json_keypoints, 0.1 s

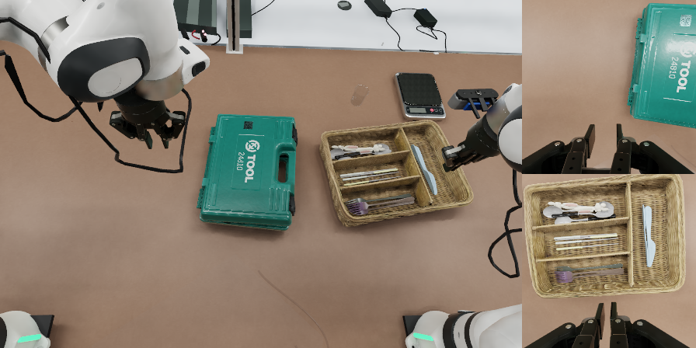R 364 -480 253, 4 1 -100, 17 -99 0, 12. L 365 181 314, 0 0 -100, 4 -100 0, 30. Camera -2 2 903, 45 -5 -89, 0 -100 6
{"right": {"points": [358.8, -481.1, 372.4, 361.1, -464.5, 252.5, 366.6, -496.0, 252.5]}, "left": {"points": [364.5, 180.6, 433.8, 365.9, 155.6, 313.8, 364.1, 205.8, 313.8]}}

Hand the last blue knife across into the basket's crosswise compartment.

{"right": {"points": [347.3, -468.6, 383.1, 349.3, -452.0, 263.2, 354.7, -483.9, 263.2]}, "left": {"points": [364.5, 180.6, 433.8, 365.9, 155.8, 313.8, 364.1, 205.4, 313.8]}}
